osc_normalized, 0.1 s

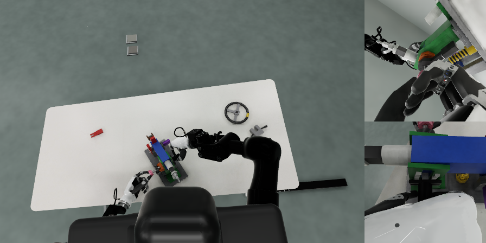R 349 -4 104, -50 41 -77, 84 46 -30, 21, tips -36 125 220, -31 162 204, -40 120 159, -60 125 150, -80 130 142. L 280 119 102, 60 -74 30, 68 26 -69, 30, tips 36 121 223, 31 168 207, 41 123 159, 61 128 151, 82 135 145. Camera 22 -29 1224, 41 -1 -91, -6 -100 -2

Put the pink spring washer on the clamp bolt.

[0.000, 0.000, 0.000, 0.000, 0.000, 0.000, 1.00, 0.000, 0.000, 0.000, 0.000, 0.000, 0.000, 0.000, 0.000, 0.000, 0.000, 0.000, 0.000, 0.000, 0.000, 0.000, 0.006, -0.006, 0.000, 0.000, 0.000, 0.000, 1.00, 0.000, 0.000, 0.000, 0.000, 0.000, 0.000, 0.000, 0.000, 0.000, 0.000, 0.000, 0.000, 0.000, 0.000, 0.000]
